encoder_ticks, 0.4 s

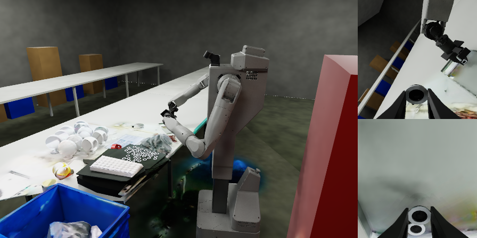R joints -57 -72 91 85 13 6 56, 494 -504 33, 0 1 -100, 92 40 0, 25. L joints 22 27 -50 -105 -11 -14 24, 479 -165 277, 20 -98 -1, -64 -13 -76, 24. Torso joints -228. Base. Head -8 60. Camera 145 1705 911, 12 -93 -34, -99 -12 0
1397,1232,3088,3015,2192,2119,2686,25,2294,2355,1477,851,1920,1890,2318,24,-228,0,0,2048,1956,2727

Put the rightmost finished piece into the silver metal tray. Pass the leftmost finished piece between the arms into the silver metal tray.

1404,1242,3091,3001,2194,2121,2676,19,2300,2343,1472,859,1916,1890,2318,19,-228,0,0,2048,1956,2727
